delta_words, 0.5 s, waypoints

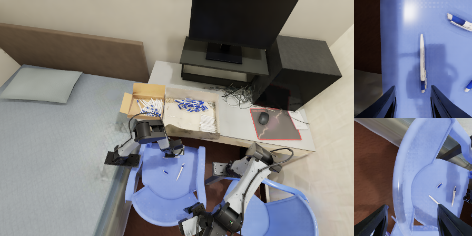R 66 800 -64, -57 82 2, -30 -23 92, 60. L -16 1103 318, 16 98 12, -1 12 -99, 41. Camera 1210, 2 87 48, 100 -2 0

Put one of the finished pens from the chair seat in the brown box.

R left 1 down 3 near 2 tipaway 0 open 1 L left 14 down 42 near 11 tipnear 4 ccw 2 close 1
